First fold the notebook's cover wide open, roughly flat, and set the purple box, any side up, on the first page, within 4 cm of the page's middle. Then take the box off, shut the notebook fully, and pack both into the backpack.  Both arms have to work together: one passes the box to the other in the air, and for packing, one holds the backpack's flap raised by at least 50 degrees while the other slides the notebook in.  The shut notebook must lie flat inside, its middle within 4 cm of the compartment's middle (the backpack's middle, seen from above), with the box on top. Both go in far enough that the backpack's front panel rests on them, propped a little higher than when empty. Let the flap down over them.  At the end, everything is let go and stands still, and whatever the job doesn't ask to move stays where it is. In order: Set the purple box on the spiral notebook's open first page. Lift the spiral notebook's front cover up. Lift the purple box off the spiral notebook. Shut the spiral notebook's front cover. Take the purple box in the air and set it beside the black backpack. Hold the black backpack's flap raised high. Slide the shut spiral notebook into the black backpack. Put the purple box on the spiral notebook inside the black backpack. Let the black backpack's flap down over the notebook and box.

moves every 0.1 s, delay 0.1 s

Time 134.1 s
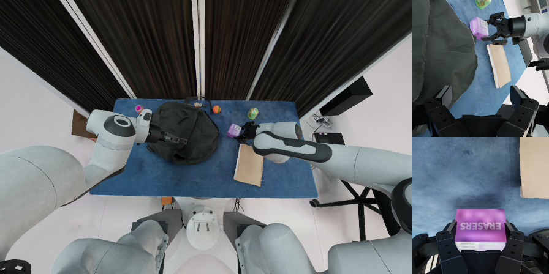C569 R546706337444577531452501412057e616587241 L474664308578562504559428464080e431547216

R493504504501502505523 L490535474482473496500
R493503504501502505528 L490535473482473496500
R493503504501502505517 L491535472482473496500
R496498502501502505505 L492535472481474496500
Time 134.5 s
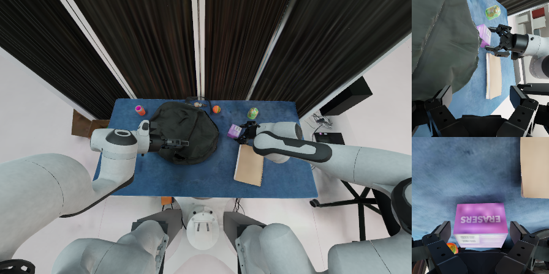C569 R546706337444577531452501412082e617587241 L475669305582555515556418488079e431547216

R499493500501502505500 L493536470481474496500
R506481496501502505500 L494536470480475496495
R512470491501501505500 L494537469480475496495
R518462485500501504500 L494537468480476497495
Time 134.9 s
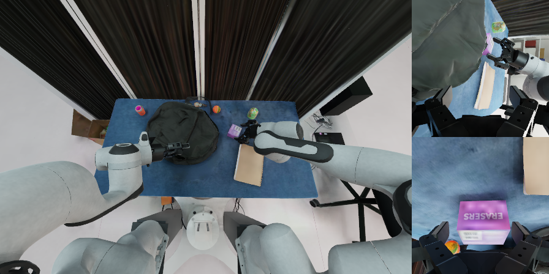C569 R547702338444576533451502413085e618586237 L478674301583548530545412515074e432547216

R522458479500501503500 L494538468480476497500
R517469480e511487458 L492534471483483499500
R509482482e508493472 L492536472483484499500
R500494486 L493538474482483498500
